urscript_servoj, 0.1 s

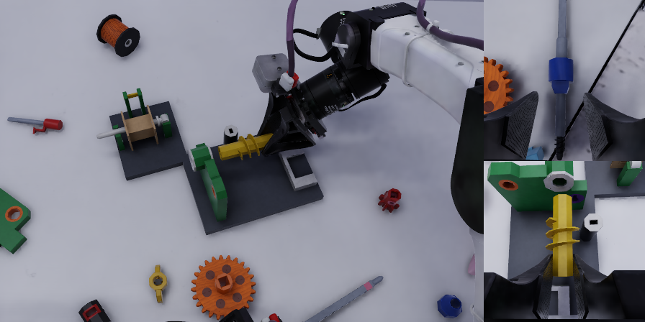R joints 16 130 101 -64 -59 -92, 370 -60 78, -27 82 -51, 95 30 -2, 20. L joints -88 89 29 22 -25 -15, 76 -44 42, 44 -71 -55, -86 -50 -4, 51. Camera 3 12 706, 47 -5 -88, -1 -100 5
servoj([0.2867, 2.2646, 1.7629, -1.1152, -1.0361, -1.5973]) # right
rq_move(198) # right
servoj([-1.5422, 1.5488, 0.5029, 0.3902, -0.4276, -0.2591]) # left
rq_move(107) # left

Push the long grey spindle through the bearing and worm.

servoj([0.2850, 2.2633, 1.7700, -1.1216, -1.0411, -1.5994]) # right
rq_move(255) # right
rq_move(105) # left
